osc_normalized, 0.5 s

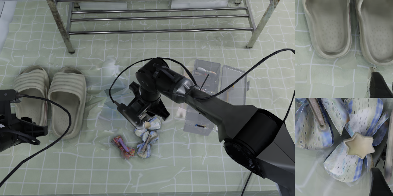R 336 47 32, 6 6 -100, 69 72 9, 24. L 237 336 168, 50 0 -86, 2 -100 1, 20. Camera 9 49 761, 45 0 -89, -1 -100 0

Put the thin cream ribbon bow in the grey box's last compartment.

[-0.006, -0.005, -0.023, 0.000, 0.000, 0.000, 0.50, 0.000, 0.000, 0.000, 0.000, 0.000, 0.000, 0.61]
